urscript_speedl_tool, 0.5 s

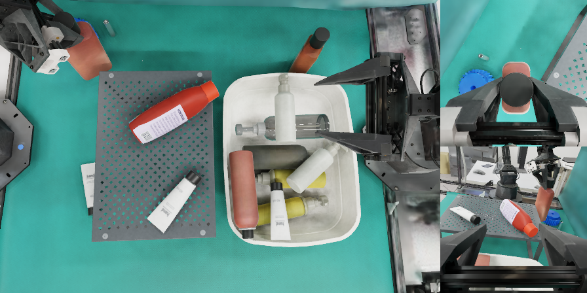R 175 407 134, -100 5 1, 1 -16 99, 65. L -229 471 286, 43 83 36, 54 9 -84, 30. Camera 691, 5 98 18, 100 -5 0

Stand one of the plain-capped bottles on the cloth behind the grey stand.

speedl(in_tool([0.000, 0.000, 0.000, 0.00, 0.00, 0.00]), a=5) # right
rq_move(0) # right
speedl(in_tool([0.107, 0.003, 0.095, -0.06, 0.03, -0.13]), a=5) # left
rq_move(255) # left
